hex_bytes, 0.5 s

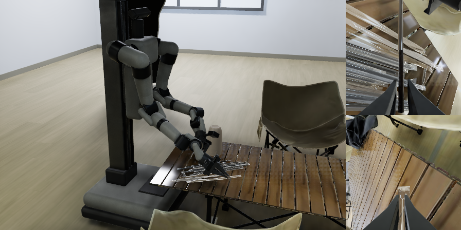R 236 801 1418, 80 47 -37, -57 78 -24, 6. L 136 809 1627, -4 56 -83, -73 -58 -36, 13. Base. Camera 875, 0 34 94, 100 0 0

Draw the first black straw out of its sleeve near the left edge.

800800800800800800F708047F67D27FE7F67FBF81800800800
